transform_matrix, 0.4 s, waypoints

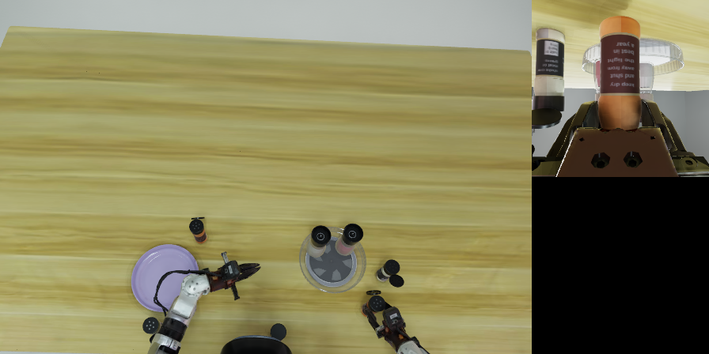R 203 -302 105, 80 38 -46, -43 90 1, 37. L 277 16 159, 40 -89 -22, 91 41 0, 0. Camera 21 -2 1218, 44 0 -90, 5 -100 2
right matrix: -0.422 -0.429 0.799 0.203 -0.191 0.903 0.384 -0.302 -0.886 0.010 -0.463 0.105; gripper: 0.037
left matrix: -0.090 0.913 0.398 0.277 0.197 0.408 -0.891 0.016 -0.976 -0.002 -0.217 0.159; gripper: 0.000

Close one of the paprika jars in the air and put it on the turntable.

right matrix: -0.375 -0.550 0.746 0.210 -0.240 0.835 0.495 -0.236 -0.895 0.006 -0.445 0.124; gripper: 0.000
left matrix: -0.097 0.934 0.343 0.279 0.249 0.356 -0.901 -0.024 -0.964 -0.002 -0.267 0.156
